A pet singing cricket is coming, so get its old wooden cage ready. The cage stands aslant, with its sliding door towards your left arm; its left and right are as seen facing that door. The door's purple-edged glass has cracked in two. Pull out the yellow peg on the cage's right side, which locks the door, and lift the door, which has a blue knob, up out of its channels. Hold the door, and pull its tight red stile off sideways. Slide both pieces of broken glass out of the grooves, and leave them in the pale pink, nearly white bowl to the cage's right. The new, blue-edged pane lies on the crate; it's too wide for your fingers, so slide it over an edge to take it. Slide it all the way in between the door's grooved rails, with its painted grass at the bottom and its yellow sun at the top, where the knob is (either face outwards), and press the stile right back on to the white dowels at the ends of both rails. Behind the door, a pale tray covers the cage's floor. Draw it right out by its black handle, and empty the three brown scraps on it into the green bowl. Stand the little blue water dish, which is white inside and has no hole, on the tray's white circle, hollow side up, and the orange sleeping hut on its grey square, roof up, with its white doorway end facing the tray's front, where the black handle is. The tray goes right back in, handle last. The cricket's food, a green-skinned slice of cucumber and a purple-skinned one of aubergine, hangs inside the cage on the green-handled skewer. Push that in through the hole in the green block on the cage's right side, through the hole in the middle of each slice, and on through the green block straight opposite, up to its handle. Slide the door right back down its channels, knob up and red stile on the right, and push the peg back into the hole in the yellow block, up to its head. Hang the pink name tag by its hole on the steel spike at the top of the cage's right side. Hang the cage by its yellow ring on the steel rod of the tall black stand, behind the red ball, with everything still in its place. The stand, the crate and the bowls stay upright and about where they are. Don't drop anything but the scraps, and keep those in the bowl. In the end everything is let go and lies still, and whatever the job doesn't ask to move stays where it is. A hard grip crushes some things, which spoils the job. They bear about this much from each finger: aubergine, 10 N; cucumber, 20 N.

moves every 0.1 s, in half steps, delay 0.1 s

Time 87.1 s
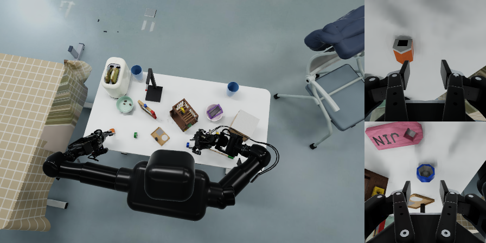C574 R511848310444582510485502401047e586755277 L376844328489590541403500474047e365739266

R489546496
R491540498
R496526501
R498518498
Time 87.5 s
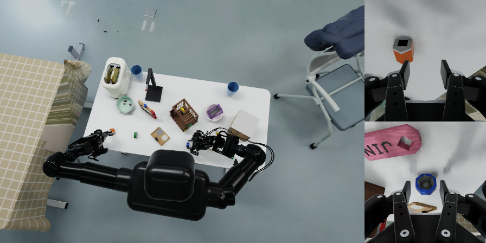C574 R508856309444582511483502401047e583760279 L376844328489590541403500474047e365739266

R500510500500500500487e490496510
R502506500500500500487e492490512
R505502503500500498478
R503500503500500498484
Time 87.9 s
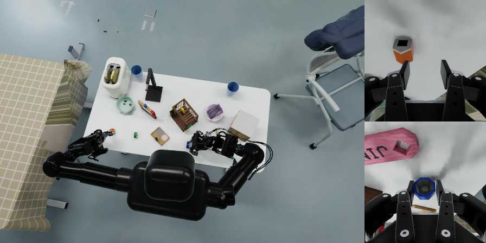C574 R508856309444582511483502401032e582760280 L376844328489590541403500474047e365738266

R502500502500500498489
R502502500500500500489
R502500500500500500489
hold
